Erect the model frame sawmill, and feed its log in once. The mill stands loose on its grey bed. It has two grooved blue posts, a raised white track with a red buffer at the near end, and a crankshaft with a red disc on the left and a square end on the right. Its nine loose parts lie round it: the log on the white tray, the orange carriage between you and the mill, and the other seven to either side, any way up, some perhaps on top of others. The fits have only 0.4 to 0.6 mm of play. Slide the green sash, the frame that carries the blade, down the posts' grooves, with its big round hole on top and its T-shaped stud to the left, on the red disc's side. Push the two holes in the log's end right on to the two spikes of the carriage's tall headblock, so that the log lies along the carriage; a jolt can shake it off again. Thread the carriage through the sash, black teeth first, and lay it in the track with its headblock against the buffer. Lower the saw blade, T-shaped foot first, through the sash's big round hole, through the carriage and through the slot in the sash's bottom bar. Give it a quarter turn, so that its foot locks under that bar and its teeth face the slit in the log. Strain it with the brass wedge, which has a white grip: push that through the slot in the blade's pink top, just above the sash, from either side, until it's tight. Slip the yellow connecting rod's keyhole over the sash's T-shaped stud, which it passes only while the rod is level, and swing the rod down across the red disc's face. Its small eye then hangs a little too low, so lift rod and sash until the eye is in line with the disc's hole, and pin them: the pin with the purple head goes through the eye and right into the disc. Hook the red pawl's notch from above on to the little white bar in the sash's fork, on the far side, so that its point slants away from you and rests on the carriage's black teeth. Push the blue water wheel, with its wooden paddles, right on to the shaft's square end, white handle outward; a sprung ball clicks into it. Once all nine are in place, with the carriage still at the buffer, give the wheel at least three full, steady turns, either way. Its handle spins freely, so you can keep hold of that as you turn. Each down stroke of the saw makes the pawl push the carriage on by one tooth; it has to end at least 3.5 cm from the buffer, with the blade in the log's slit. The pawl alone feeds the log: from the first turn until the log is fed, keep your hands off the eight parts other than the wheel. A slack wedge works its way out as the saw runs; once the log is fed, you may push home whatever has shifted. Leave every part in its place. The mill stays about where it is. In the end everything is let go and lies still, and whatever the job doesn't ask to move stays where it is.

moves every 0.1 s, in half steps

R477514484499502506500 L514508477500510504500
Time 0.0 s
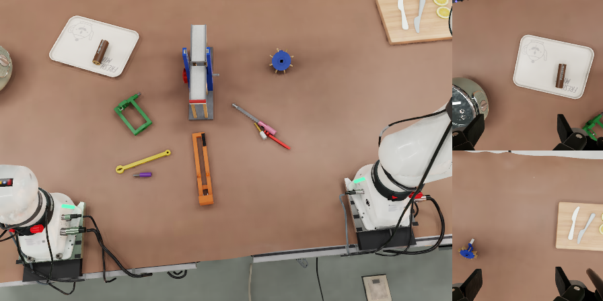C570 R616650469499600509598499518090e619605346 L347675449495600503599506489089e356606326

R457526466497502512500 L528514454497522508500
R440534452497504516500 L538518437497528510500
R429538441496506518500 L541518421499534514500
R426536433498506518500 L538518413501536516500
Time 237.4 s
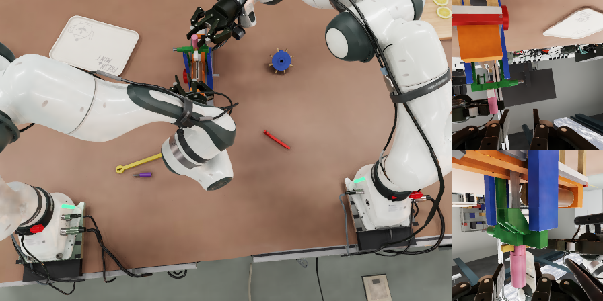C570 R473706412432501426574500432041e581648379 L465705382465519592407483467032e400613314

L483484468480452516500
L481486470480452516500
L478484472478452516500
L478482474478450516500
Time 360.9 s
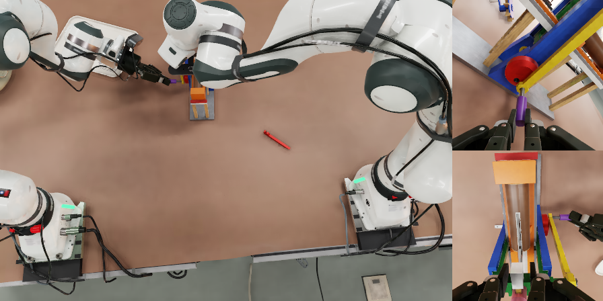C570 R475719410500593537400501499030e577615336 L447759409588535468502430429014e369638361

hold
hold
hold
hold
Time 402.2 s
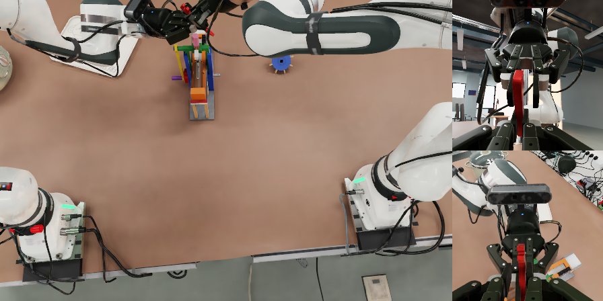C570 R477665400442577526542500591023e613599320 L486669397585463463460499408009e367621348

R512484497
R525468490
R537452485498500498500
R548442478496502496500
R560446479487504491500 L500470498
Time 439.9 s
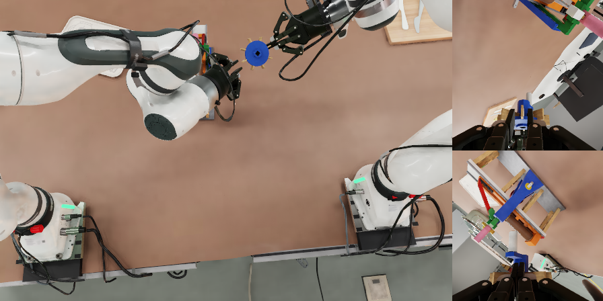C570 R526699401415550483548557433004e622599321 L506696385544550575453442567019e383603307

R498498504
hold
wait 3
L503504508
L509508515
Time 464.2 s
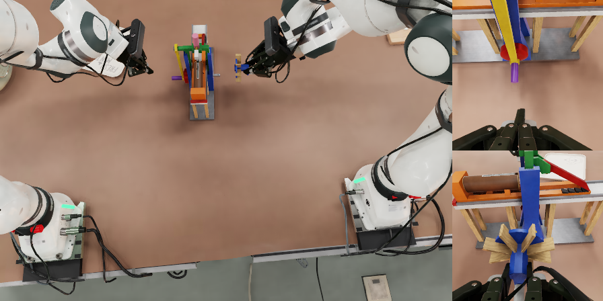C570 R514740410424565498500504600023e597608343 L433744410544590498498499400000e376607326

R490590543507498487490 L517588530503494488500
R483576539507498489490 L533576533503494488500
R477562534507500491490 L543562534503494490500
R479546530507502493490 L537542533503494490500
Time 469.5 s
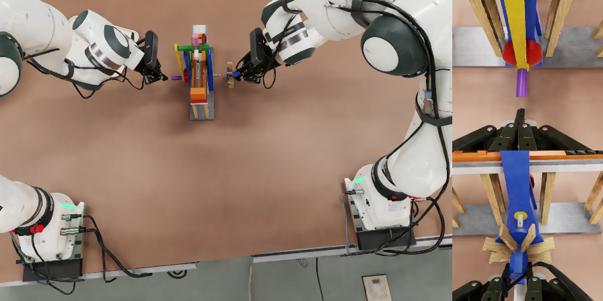C570 R508759415429571499498500600023e584618354 L443761414550587500501500400000e383618339

hold
R502502504
R502502504
R494502503503500506490
R486502503507498511490
R478502500509496515490
R476506498511494517490
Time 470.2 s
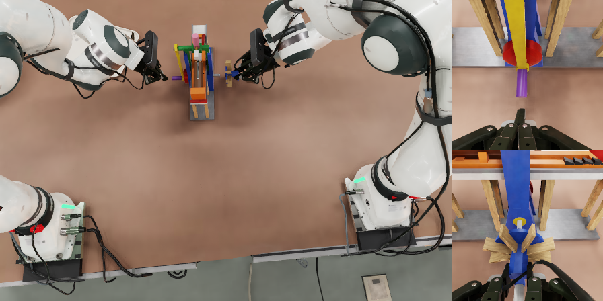C570 R506757415426567501499497600023e584618354 L443761414550587500501500400000e383618339

R482510498507494513490
R488512499505496509490
R492512501502498504490
R492510501
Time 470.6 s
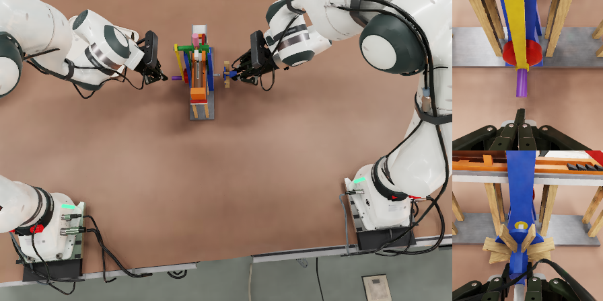C570 R504758415423564502498495600023e584619355 L443761414550587500501500400000e383618339

R492508501
R492508503
R492508503
R492508503
R491508505e482510498
R491508505e480510496
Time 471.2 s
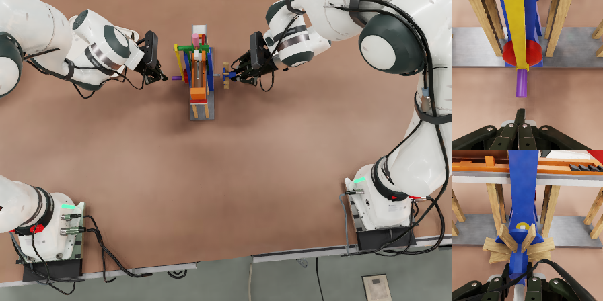C570 R503758414422563501497495600023e584620355 L443761414550587500501499400000e383618339

R491506507
R491504505
R492502501
R494500499
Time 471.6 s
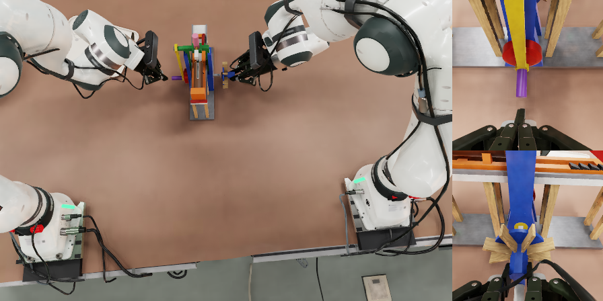C570 R502759415422563501497494600023e582621355 L443761414550587500501499400000e383618339

hold
R498498500
R496498500
R496498500
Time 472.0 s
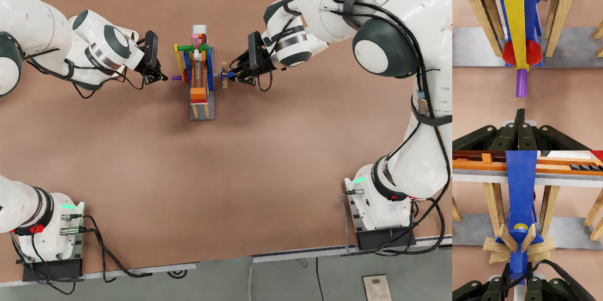C570 R502759415422563501496494600023e581621355 L443761414550587500501499400000e383618339

R494500499
R494500499
R494500499e487502491
R494502501e487504491
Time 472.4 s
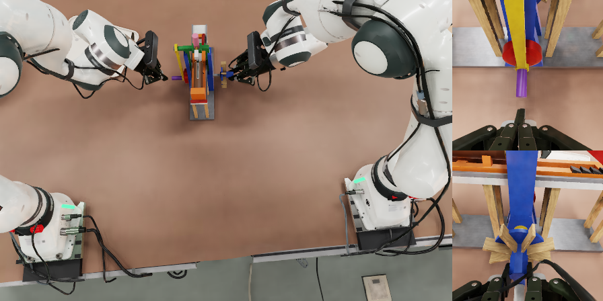C570 R501759415422563501496493600023e581621354 L443761414550587500501499400000e383618339

R492502499
R490502497
R490502499
R494502499
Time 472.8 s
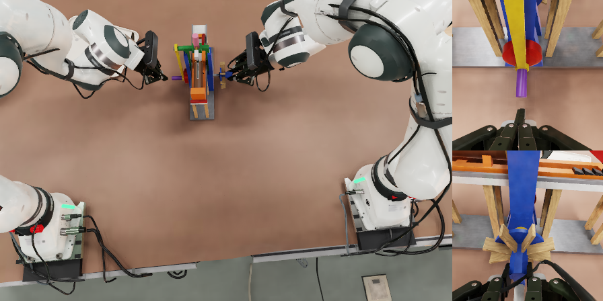C570 R500759415422563501496492600023e579621353 L443761414550587500501499400000e383618339

R496500500
hold
hold
hold
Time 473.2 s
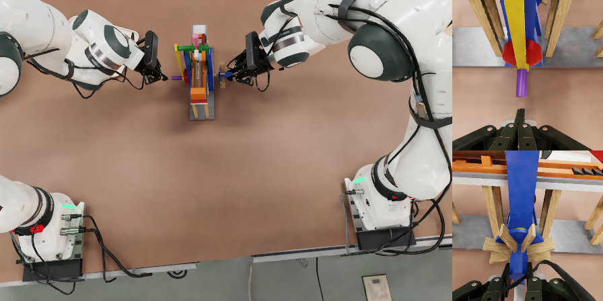C570 R500759415422563501496493600023e579621353 L443761414550587500501499400000e383618339

hold
hold
hold
hold
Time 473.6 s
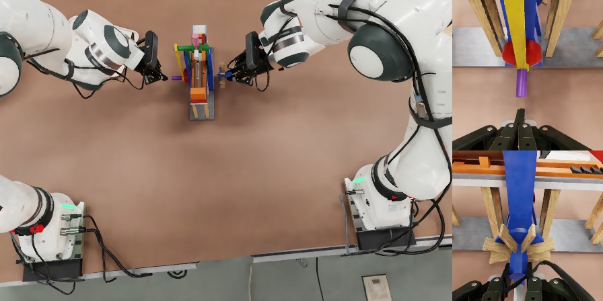C570 R500759415422563501497494600023e579621353 L443761414550587500501499400000e383618339

hold
R494500499 L504500500
R490500501 L510500501
R486500501502498502490 L516500499
R482500500 L520500500
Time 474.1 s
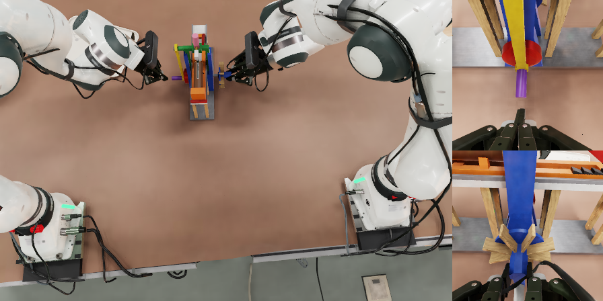C570 R499759415422563501497495600023e579621353 L443761414550587500501499400000e383618339

R480500500 L526500500
R478500500 L528500500
R476500498 L530502503
R476500498 L530504503
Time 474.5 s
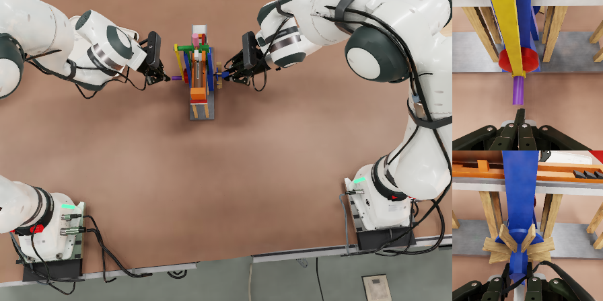C570 R497759415422562501496494600023e578622353 L445760413550587500501499400000e384618338

R476498496 L524504504
R478498494 L518506506
R479500492e485504489 L513506507
R477500492e483504486 L513506509
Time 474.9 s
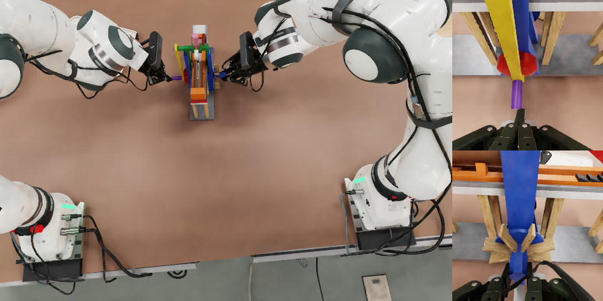C570 R495759415422562501496494600023e577623353 L446760412550586499500499400000e384618338

R477498490 L513506507
R473498488 L513506507
R471498487 L511506507
R471498487 L511506507
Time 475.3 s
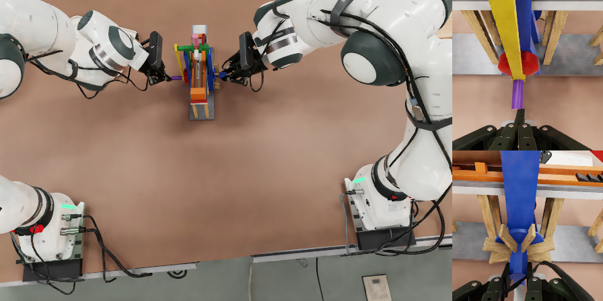C570 R495759415422563501496494600023e576623352 L446761413550587500502499400000e384618339

R473498488 L512504505
R473498488 L512500503
R473498488 L512498503
R473498488 L512496501
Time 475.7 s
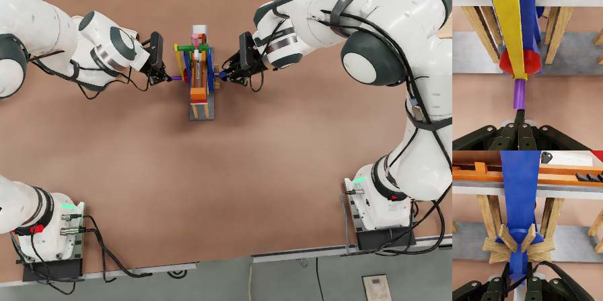C570 R495759415422563501496494600023e576623352 L446761413549587500502499400000e385619339

R473498488 L512496501
R473498488 L512496501
R487498493 L504496500
R498498498500500500490 L496496502
R506496501 L492496501
R506496501502500500514 L484496503
R506496499502500500514 L476496502
R506496499502500500514 L472496501
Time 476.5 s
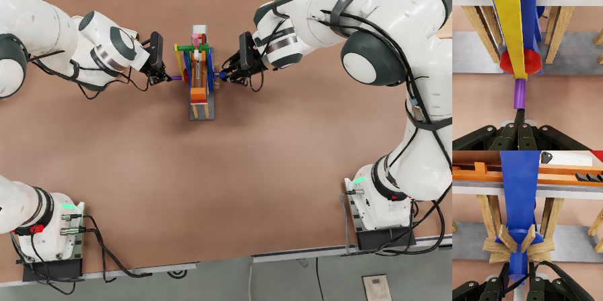C570 R495759415422563501497494600032e576623352 L446762413549587500502499400000e385619339

R506496499502500500509 L466496501
R506496499 L462496501
R506498499 L460496498
R504498498e493498487 L460496494
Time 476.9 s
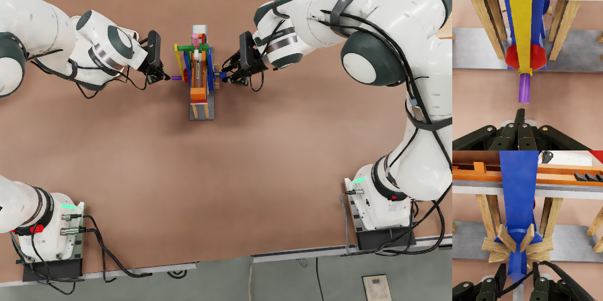C570 R495759415422563502497493600036e576623352 L444762415549587501503499400000e384619340

R504498496e493498487 L467494491
R505498494 L471494489
R505502490 L473494486
R507504493 L475494486
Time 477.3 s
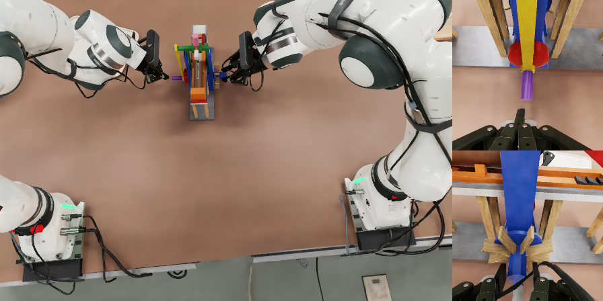C570 R495758415423563502497493600036e575623350 L443762415549587501504499400000e384619340

R506502497 L475494486
R504500498 L475494486
L477494486
L481492486
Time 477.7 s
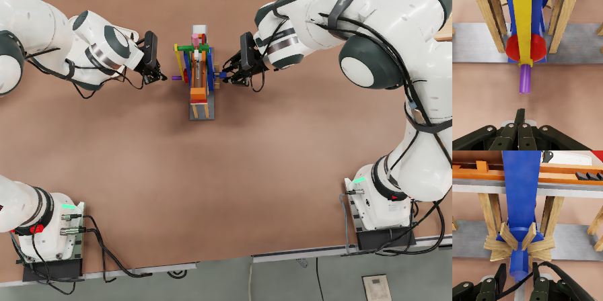C570 R496759415422563502497493600036e575622350 L442762415549587501502500400000e383619340

L489488491
L497488494
L500490496
L502496498
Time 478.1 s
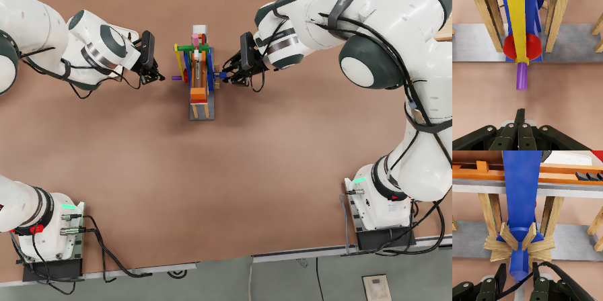C570 R496759415422563502497493600036e575622350 L440761414550587500501499400000e382617339

hold
L502506500
L502506502
L502506502
L502506502
L502506502
L502506502
L502506502
L502506502
L502504504
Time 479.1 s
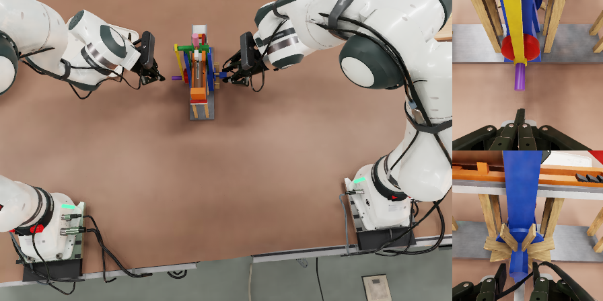C570 R496759415422563502497493600036e575622350 L440761413550587500501499400000e382617339

L500504504
L499502506
L501502506
L501500506
L503500506
L503500506
R516488499 L498486504494486497500
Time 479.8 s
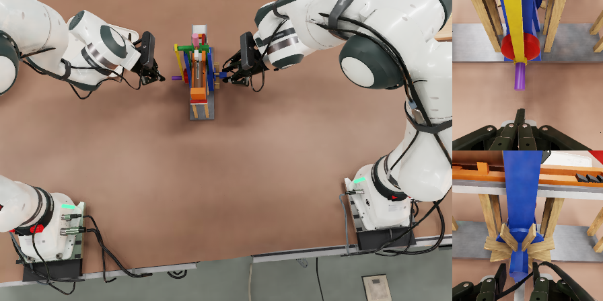C570 R496759415422563502497493600036e575622350 L440761413550587500502499400000e382617339

R532474499 L490474499486474495500
R546462500498500496500 L483454492480462494500
R558454501499500494500 L479436486477458492500
R560458501495500486500 L478418478473456490500
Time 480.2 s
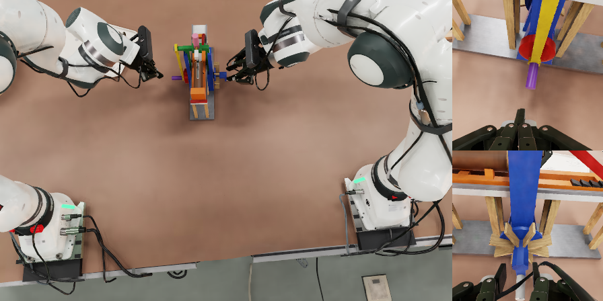C570 R501755414423564502496492600036e579619348 L438758415551586502519491402000e381616337

R560464501492502477500 L473408465471458489500
R552478503491504469508 L468406459471458489500
R544488504489506463508 L464406455471458491500
R532502505489506461508 L460408450470460493500
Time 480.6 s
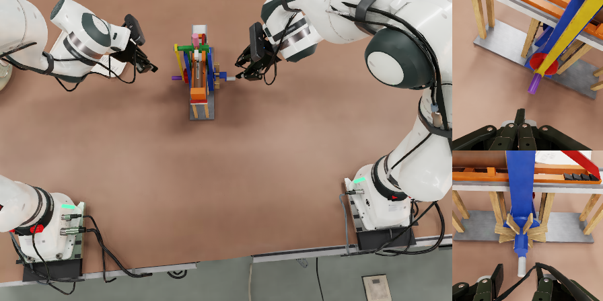C570 R507751415430572501496496600044e583614346 L436748415554584502537478410000e377611332

R522512504491506463500 L460410450468460495500
R503526506494504473500 L460410450468460495500
R491536509498504482500 L460412452468460495500
R491532515499502488500 L460412452470462495500
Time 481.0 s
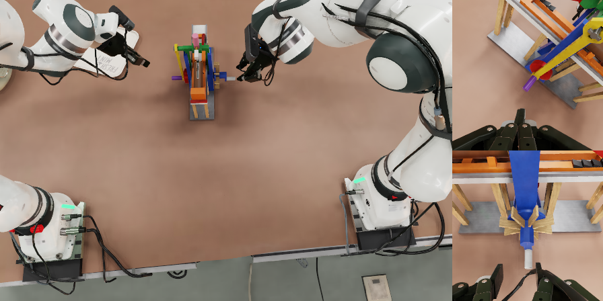C570 R509752412440580498497500600044e583614343 L432735412556583502557463427000e371605322

R494530522501502490500 L460414452470462495500
R494524528501504492500 L458414452468462495500
R491518529501504492500 L458416452468460497500
R491514529501504492500 L458416454468460497500
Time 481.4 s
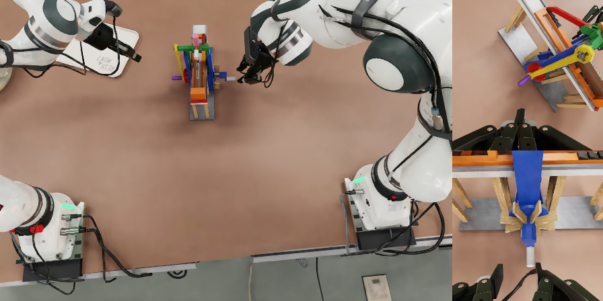C570 R509754412441580498497501600044e582615344 L428724410557582502570452446000e366601314

R491514529501504494500 L458418456470460497500
R492514523501502494500 L458420456470460497500
R495514516 L460424456470464499500
R499510508 L466444459478474500500
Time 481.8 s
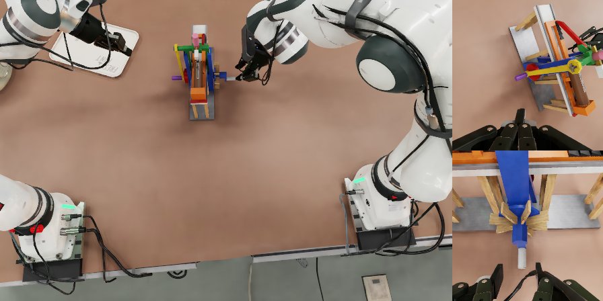C570 R508756415442582499498501600044e580616345 L424713408558581502578445469000e361599306

R500504502 L469450463480476500500
L471460465482478500500
R502494496 L473464465482480500500
R502492496 L475466468486482501500
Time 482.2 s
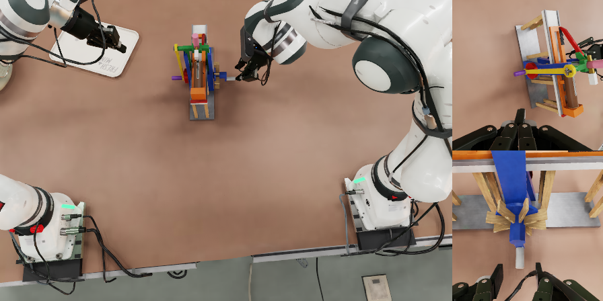C570 R508757416443582499498500600044e578617345 L422707406558581502580443483000e359598301

R502492496 L477470470486484501500
R502492496 L477472470486484503500
R502492496 L477474470486484503500
R501492494 L477474470486484503500
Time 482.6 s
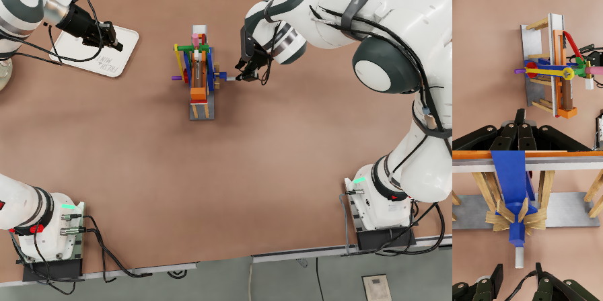C570 R508756416443582499498500600044e578617345 L420704405558581502581442495000e358598299

R501494494 L478476472488486501500
R503494494 L482480472492490501500
R503496494 L484486474496496502500
R505500492 L486490475
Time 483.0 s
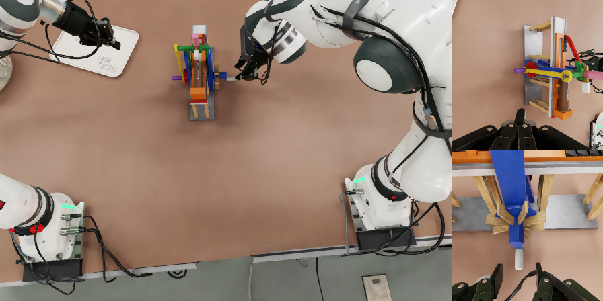C570 R508756416443582499498500600044e579617345 L420702405558581502581442501000e357598298

R505500492 L486494473
R505502494 L486494473
R502500496 L486494473
L488494477
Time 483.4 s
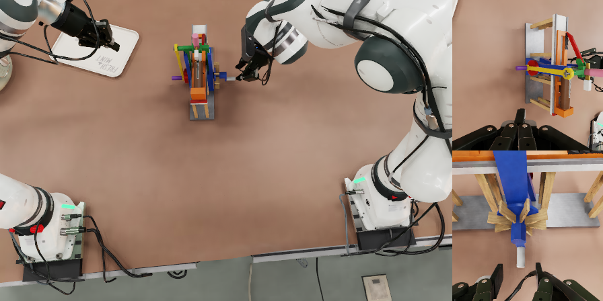C570 R508756415443582499498501600044e579617345 L419702403558582501582442501000e357598296

L491494483
L497496490
hold
hold
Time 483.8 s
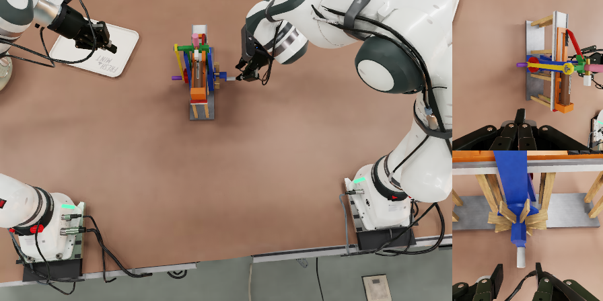C570 R508756415443582499498500600044e579616345 L418701401558582501582442501000e356598293

L501504506
L501504506
L501504508
L501504506
L501504506
L501504506
L501504506
L501502508
L501502508
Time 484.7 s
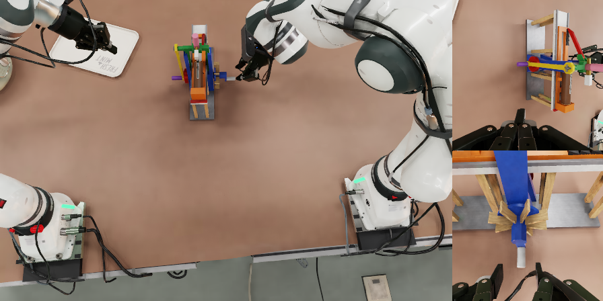C570 R508756415443582499498501600044e579616345 L418702401557582501582443501000e356598294

L501500508
L501498508
L501496506
L500496504
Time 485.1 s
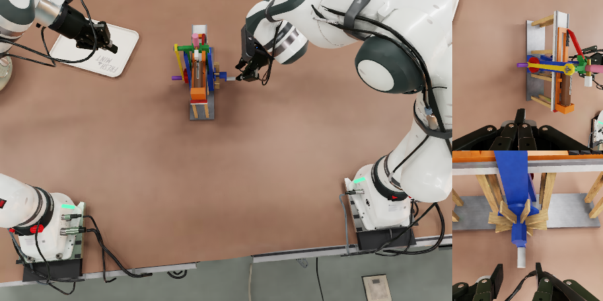C570 R508756415443582498498501600044e579616345 L418702402557582501582443501000e356598294

hold
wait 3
R492512501
R486522501
R480532502
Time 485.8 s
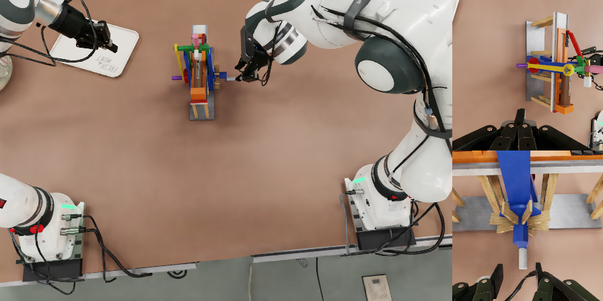C570 R508756414443582498498501600044e579617345 L418701402557582501582443501000e356598294

R477540506
R479538512
R476538518
R476536520
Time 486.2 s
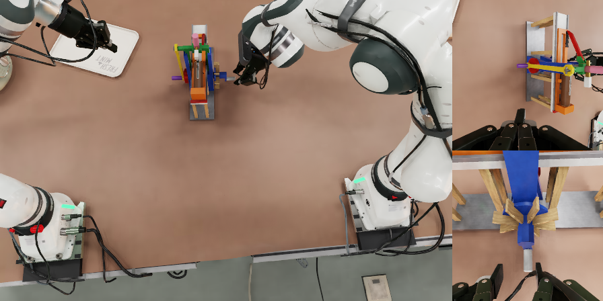C570 R506759413444582496497502600044e577618345 L418701402557582501582443501000e356598294

R478528522
R478528520
R478528520506502503500
R480526520506502503500
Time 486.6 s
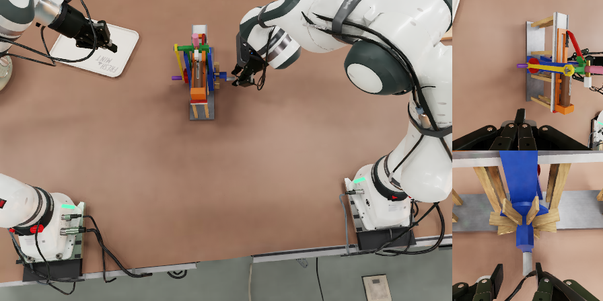C570 R505761413444582496497503600044e576620346 L418701402557582501582443501000e356598294

R480528520
R480530520
R480530520
R484526521
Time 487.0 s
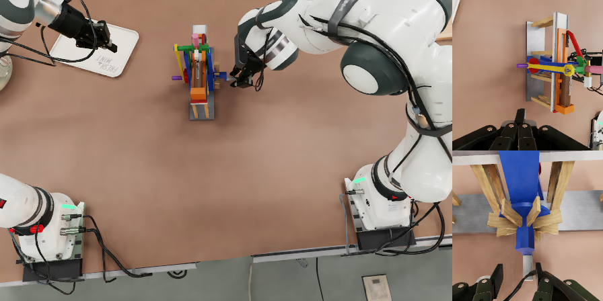C570 R503763412443582496497503600044e574621347 L418701402557582501582443501000e356598294

R488522521
R490518523506502501500
R490516521506502501500
R490516521506502501500
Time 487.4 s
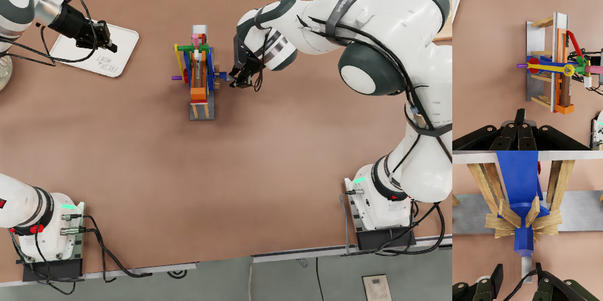C570 R502763413443582497497502600044e573622347 L418701402557582501582443501000e356598294

R492516519
R495514514
R497508508
hold
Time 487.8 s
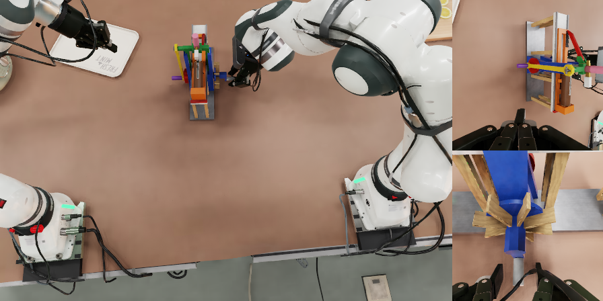C570 R502766415443582499498500600044e571624348 L418701402557582501582443501000e356598294

hold
R500494498
R502494496
R502494496
R502494496
R502494496
R502494496
R502494496
R502494496
R502496496
